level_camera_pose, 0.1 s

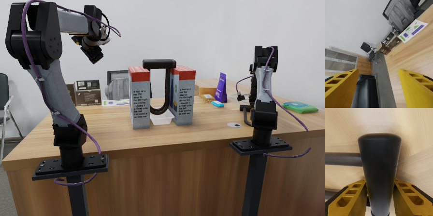R 527 358 1126, -2 100 -7, 32 8 94, 41. L -333 25 931, -46 33 82, 60 80 1, 76. Camera 372, 0 30 96, 100 0 0
R632590532498600493532508594041 L417506483454533582560580501076

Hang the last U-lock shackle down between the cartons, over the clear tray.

R632588531498600492532508594000
